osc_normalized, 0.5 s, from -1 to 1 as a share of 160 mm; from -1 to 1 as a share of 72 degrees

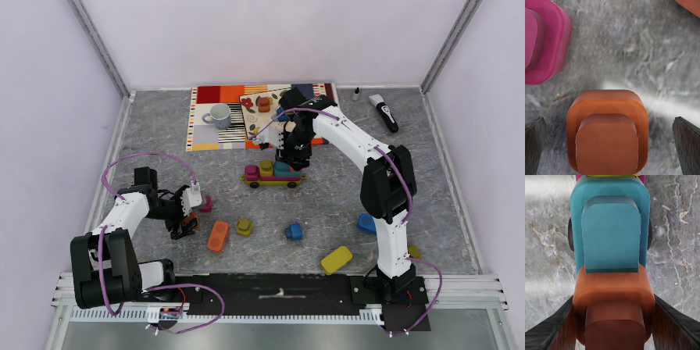R 351 -60 108, 0 34 -94, 100 0 0, 41. L 198 257 26, 19 -61 -77, -95 -30 0, 76. Camera -167 8 951, 49 3 -87, 1 -100 -3

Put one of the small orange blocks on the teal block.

[0.000, 0.002, -0.008, 0.002, 0.001, 0.002, -0.72, 0.005, 0.008, -0.002, 0.002, -0.003, -0.005, 0.45]
